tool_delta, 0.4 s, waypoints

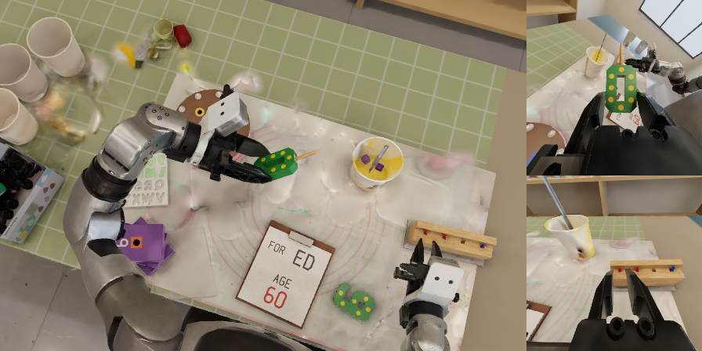R 263 847 105, 21 42 88, 97 1 -24, 17. L 3 744 211, 89 41 -21, 1 -45 -89, 42. Camera 924, 0 97 25, 100 0 0

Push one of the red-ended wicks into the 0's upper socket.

R486501528500500500501 L500500500500500500458
